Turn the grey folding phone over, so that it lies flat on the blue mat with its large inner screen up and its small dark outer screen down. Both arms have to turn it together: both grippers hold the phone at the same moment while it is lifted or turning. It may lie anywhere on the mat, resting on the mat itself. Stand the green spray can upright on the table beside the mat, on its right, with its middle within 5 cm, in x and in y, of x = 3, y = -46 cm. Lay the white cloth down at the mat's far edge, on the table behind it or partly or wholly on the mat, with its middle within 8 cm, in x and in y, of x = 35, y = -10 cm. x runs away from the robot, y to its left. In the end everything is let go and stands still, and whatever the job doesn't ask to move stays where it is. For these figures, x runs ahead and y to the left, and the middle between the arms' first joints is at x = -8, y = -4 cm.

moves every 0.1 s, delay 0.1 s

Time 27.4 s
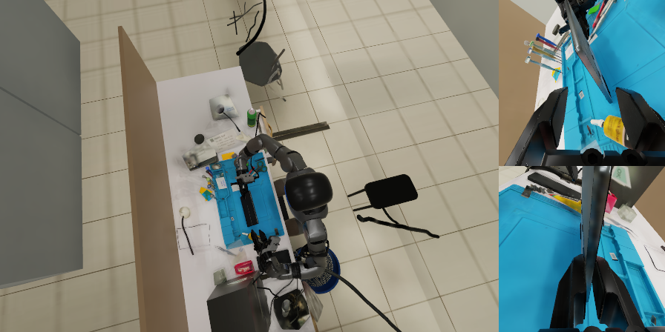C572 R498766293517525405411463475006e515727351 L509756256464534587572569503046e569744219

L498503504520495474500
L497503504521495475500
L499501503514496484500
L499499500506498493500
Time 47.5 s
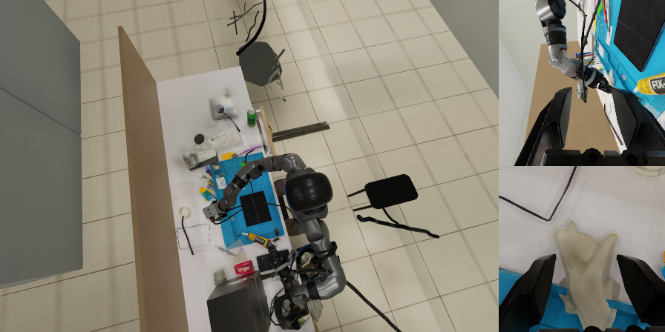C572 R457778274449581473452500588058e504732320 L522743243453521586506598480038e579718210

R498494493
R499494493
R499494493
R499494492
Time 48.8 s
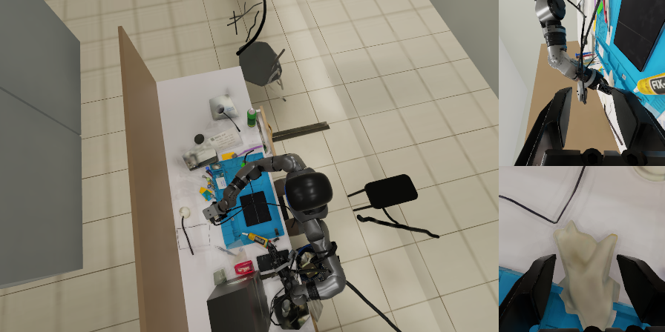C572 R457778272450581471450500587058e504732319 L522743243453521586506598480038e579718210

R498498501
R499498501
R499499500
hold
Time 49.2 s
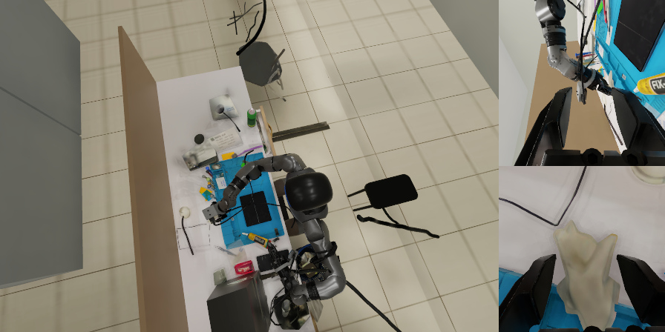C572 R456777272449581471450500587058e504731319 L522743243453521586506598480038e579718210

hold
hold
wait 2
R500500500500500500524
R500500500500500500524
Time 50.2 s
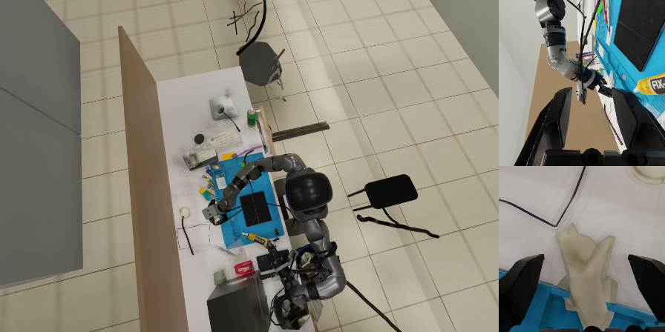C572 R456777272449581471451500587081e504731320 L522743243453521586506598480038e579718210

hold
R507480502
R515460504
R526447503495497507500
R531446505490495514500
R529446514487493520500
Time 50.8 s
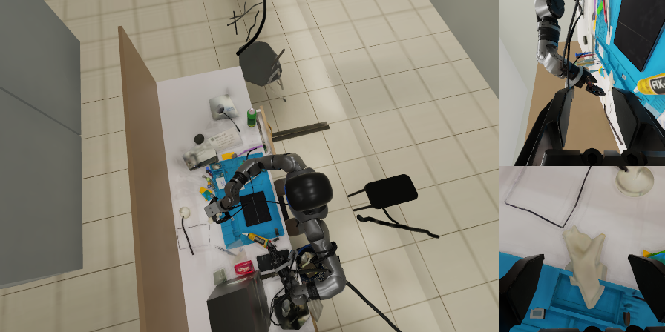C572 R460767274447579471451500587081e504731323 L522743243453521586506598480038e579718210

R523445524485492522500
R517453537485492522500
R514460543485492522500
R508466550488500519500e550499550
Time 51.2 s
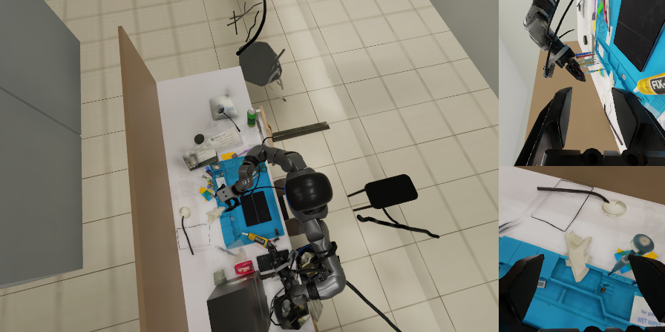C572 R469751286433558453444502583081e515734343 L522743243453521586506598480038e579718210

R506468552491507516500e550496538
R506473557495516510500
R507479561498522505500
R511485560498524501500
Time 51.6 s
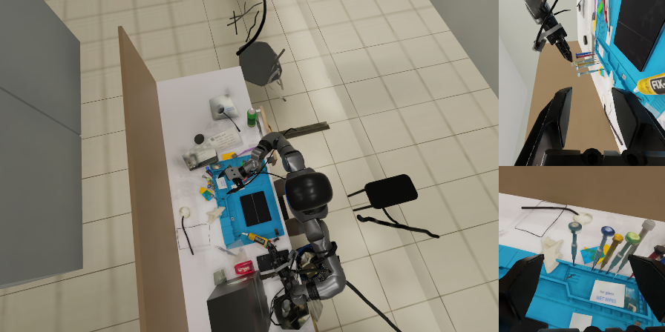C572 R472743305421544458454502589081e532733358 L522743243453521586506598480038e579718210

R513489561499525499500
R516492562500525499500
R518494562500525499500
R521498562500525499500
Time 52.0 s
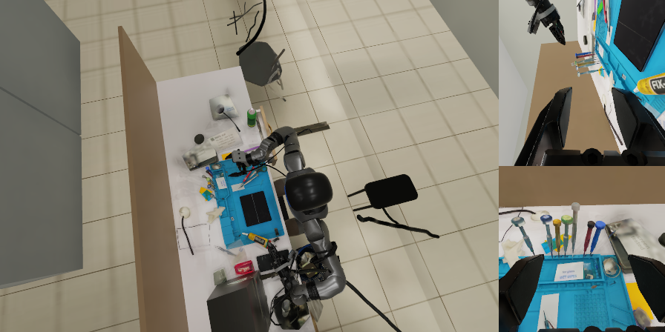C572 R477740327412545483482503598081e547729363 L522743243453521586506598480038e579718210

R523499561500525499500
R526501560501526498500
R529503559501526497500
R532505558501525497500
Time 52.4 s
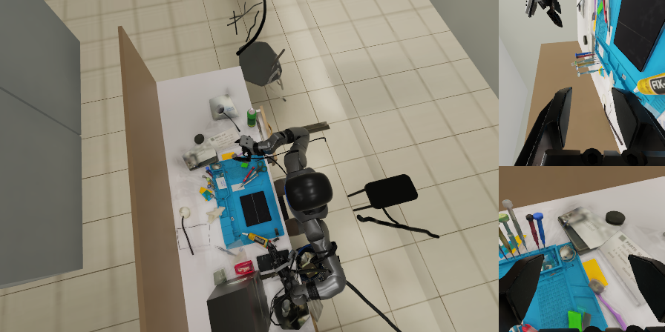C572 R484740347412546510514505599081e562729361 L522743243453521586506598480038e579718210

R535506558501525496500
R537508558502526496500
R538508557502526496500
R541510557502526496500
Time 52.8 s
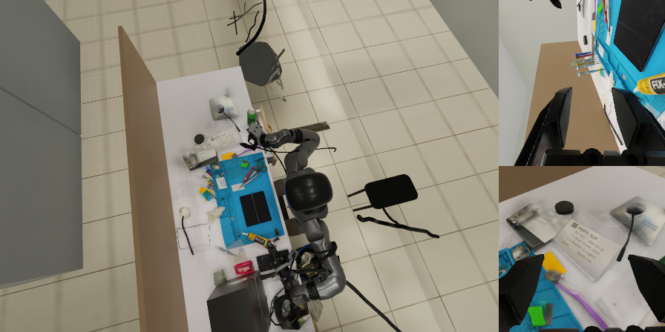C572 R495742366420549535543505590081e573728355 L522743243453521586506598480038e579718210

R543510556502526495500
R543513557502527494500
R542514558502527494500
R530510540502518495500
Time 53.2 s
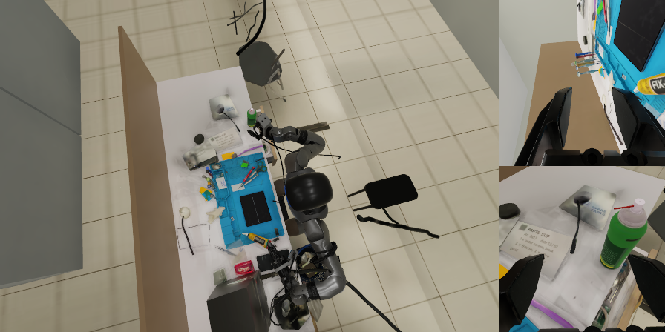C572 R507746384435551557568505573081e578729351 L522743243453521586506598480038e579718210

R519504522502510496500
R511500509502504497500
R509500506502502497500
R508500505502502497500
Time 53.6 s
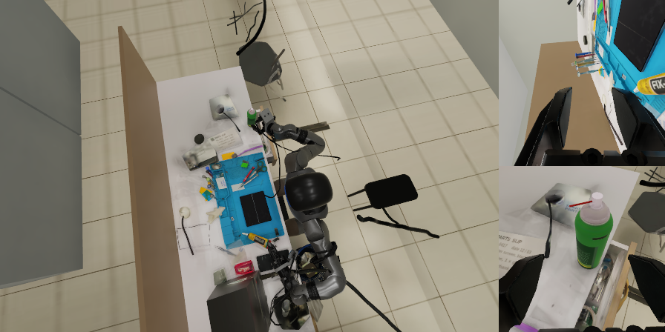C572 R511748391442552563575504566081e578729350 L522743243453521586506598480038e579718210

R509500505502502497500
R507500504502502497500
R504500503
R502500501
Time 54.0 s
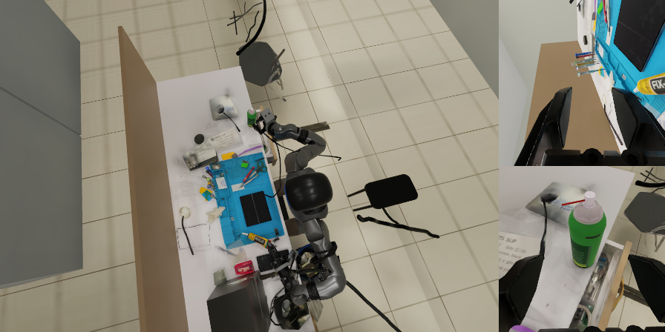C572 R512748392444552565577502564081e579728350 L522743243453521586506598480038e579718210

hold
hold
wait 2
R491507510
R485513519
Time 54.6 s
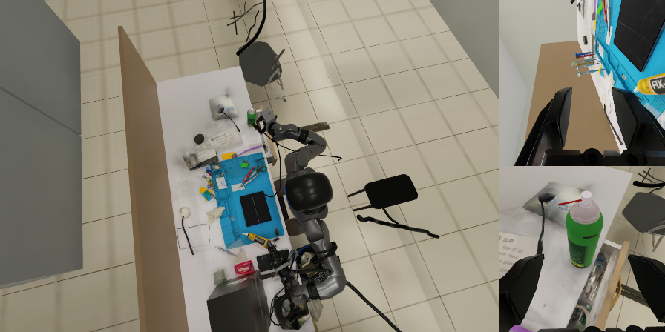C572 R513748392445552566577500564081e579729351 L522743243453521586506598480038e579718210

R483517523
R490515517
R491512513
R492510511
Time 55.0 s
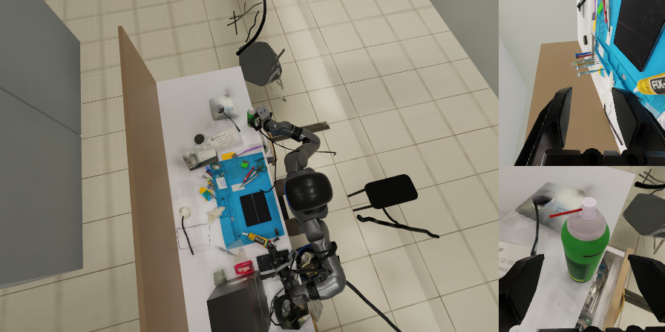C572 R508753399446552566577500564081e573731354 L522743243453521586506598480038e579718210

R491508510
R493507509
R493506507
R494505505
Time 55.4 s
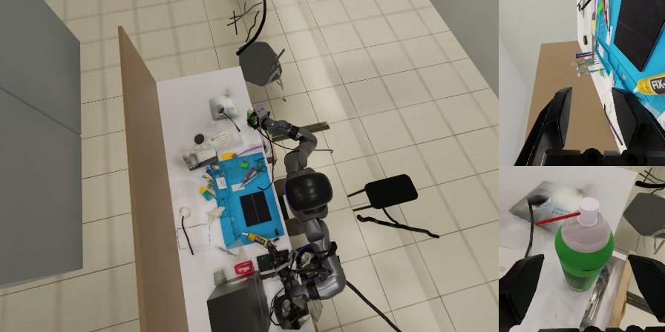C572 R505755403446552566577500563081e570732355 L522743243453521586506598480038e579718210

R495503503
R495503503
R494503504
R493503504
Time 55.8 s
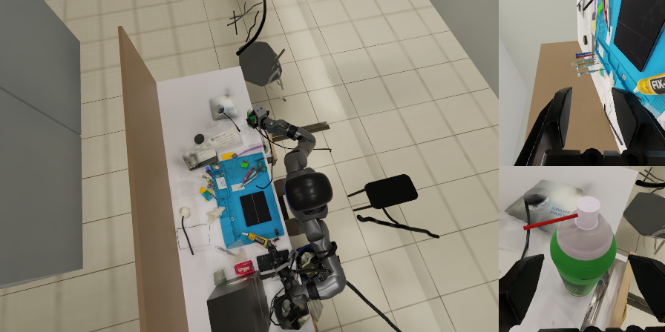C572 R504757404447553566578499563081e569732356 L522743243453521586506598480038e579718210

R495502502499499501460
R496501500499499501460
R497500499500499501460
R497499499500499501460
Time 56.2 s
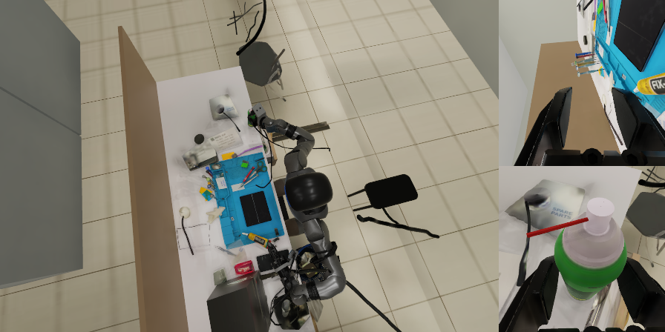C572 R503758405446553565577500564049e568732357 L522743243453521586506598480038e579718210

R497499499500499501460
R498499499500500501460
R498499500
R498500500
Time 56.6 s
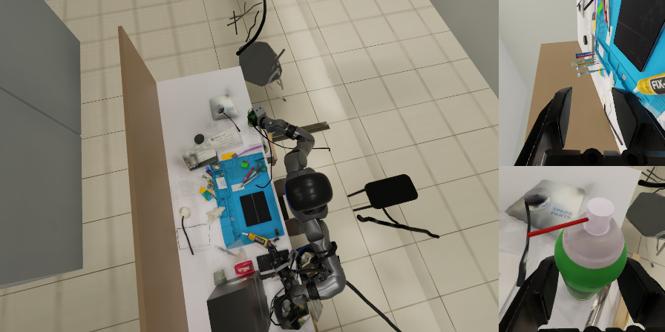C572 R503758405446553565577500564049e568732357 L522743243453521586506598480038e579718210

hold
hold
hold
hold
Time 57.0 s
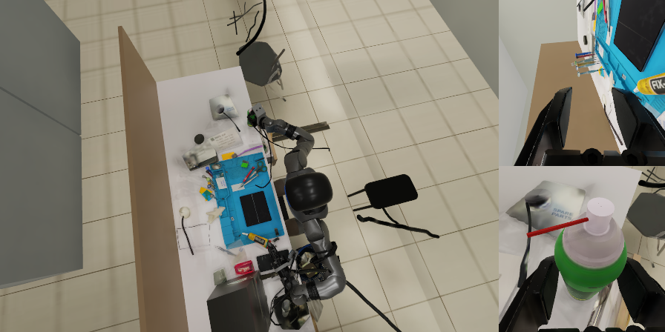C572 R503758405445552565577501564049e567732357 L522743243453521586506598480038e579718210

R499491493
R498482486
R494480475
R493483471
R493491468
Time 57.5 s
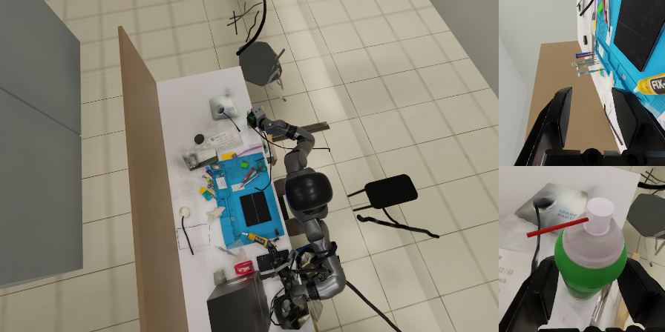C572 R502754401446553566577499563049e568732357 L522743243453521586506598480038e579718210

R494497470
R495501476
R496505481
R497508486
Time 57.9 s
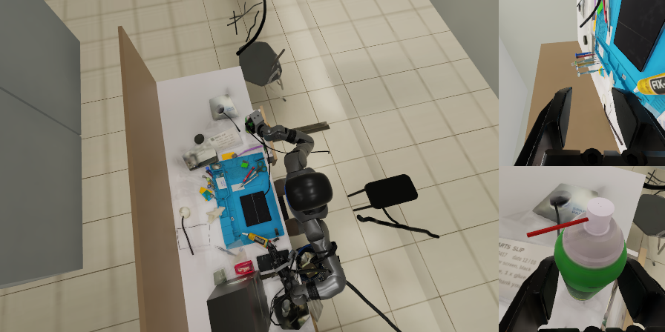C572 R500752391446552566577500564049e568735355 L522743243453521586506598480038e579718210

R497508488
R498506491
R498505492
R498503493
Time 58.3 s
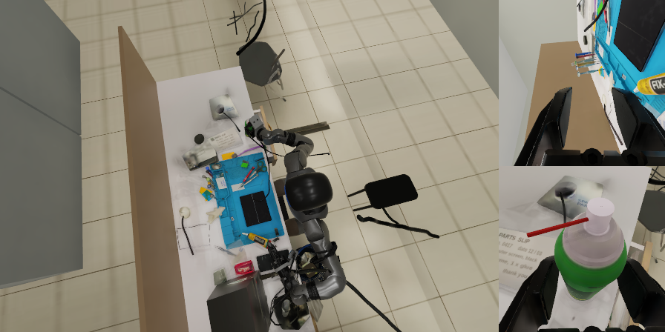C572 R500755387446553565577500564049e567737353 L522743243453521586506598480038e579718210

R498504496
R498505497
R499506498
R499505499
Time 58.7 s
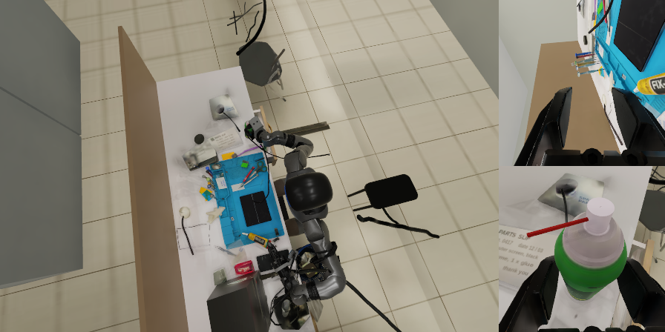C572 R500757386446552566577500564049e567738352 L522743243453521586506598480038e579718210

R499502499
hold
hold
hold
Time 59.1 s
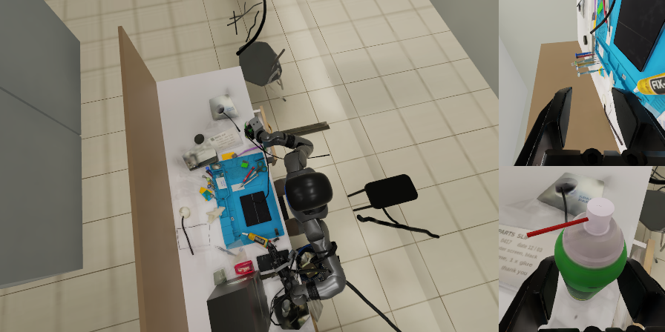C572 R499758386446552566577500564049e567739351 L522743243453521586506598480038e579718210

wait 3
R500501499499499500534
R500501499499499500534
R500501499499500500527
R501501500500500499508
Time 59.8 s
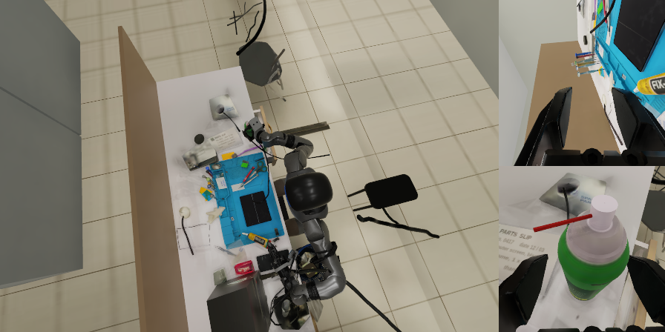C572 R499758386445552565577501564077e568739351 L522743243453521586506598480038e579718210

hold
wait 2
R510491489
R519483477
R518481475
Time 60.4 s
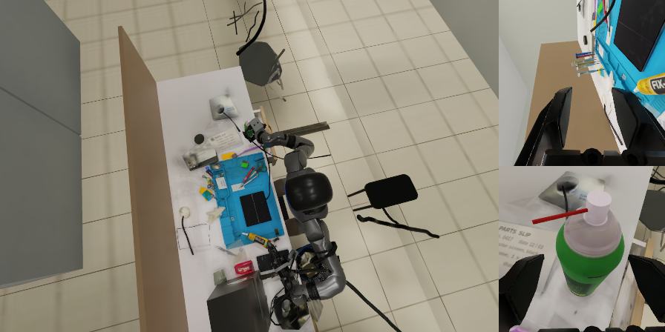C572 R500757385445552565577499564081e568738351 L522743243453521586506598480038e579718210

R511485481
R507490488
R506493492
R505494493
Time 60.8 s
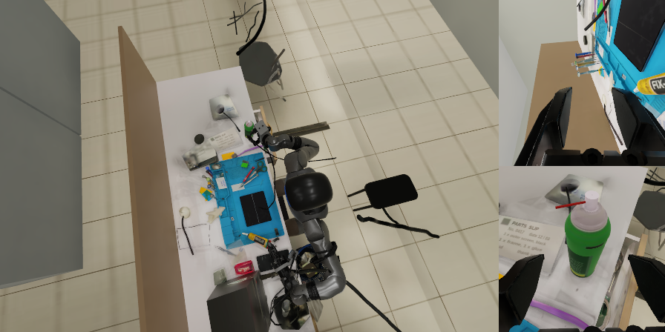C572 R506752378445552565576500565081e574736349 L522743243453521586506598480038e579718210

R505496494
R506496495
R506497495
R505497495
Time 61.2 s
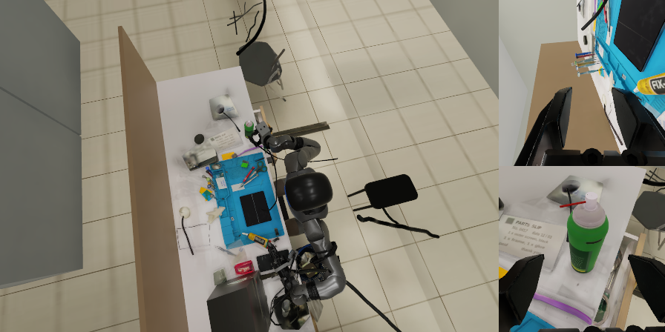C572 R507750376444552565576500565081e575735348 L522743243453521586506598480038e579718210

R503498497
R502499499
hold
hold
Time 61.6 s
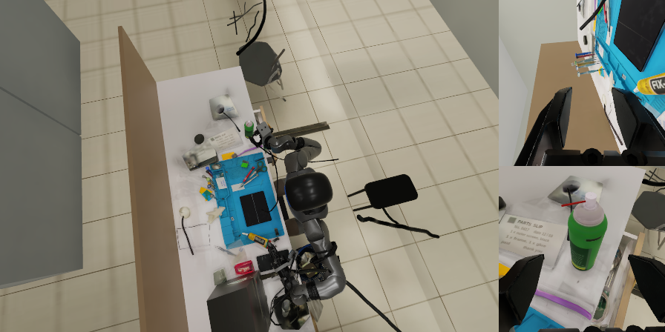C572 R508749375444552565576500565081e576735348 L522743243453521586506598480038e579718210

hold
hold
hold
hold
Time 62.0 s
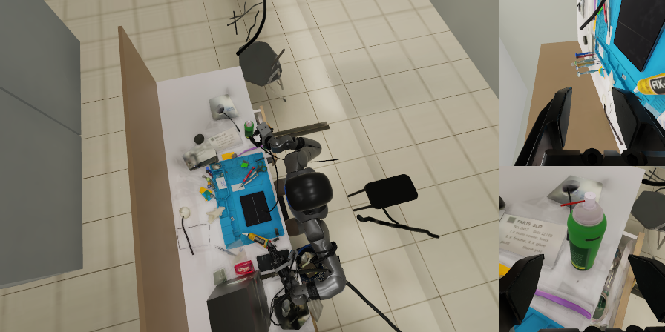C572 R508749375444552565576500565081e576735348 L522743243453521586506598480038e579718210

hold
hold
hold
hold
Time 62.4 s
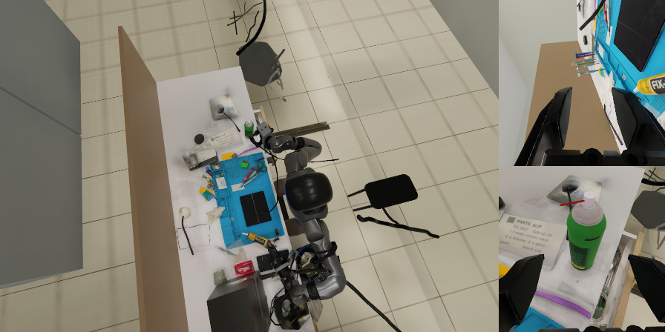C572 R508749375445552565576500565081e576735348 L522743243453521586506598480038e579718210

hold
hold
hold
hold
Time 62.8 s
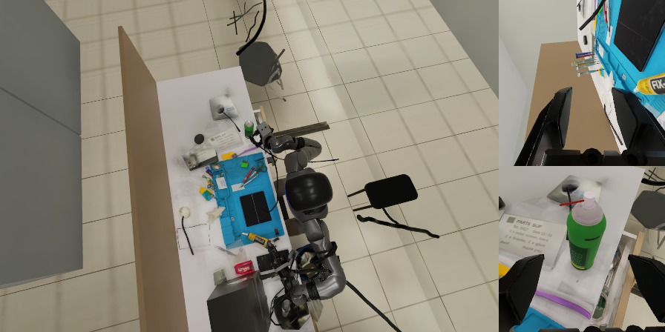C572 R508749375445552565576500565081e576735348 L522743243453521586506598480038e579718210

done
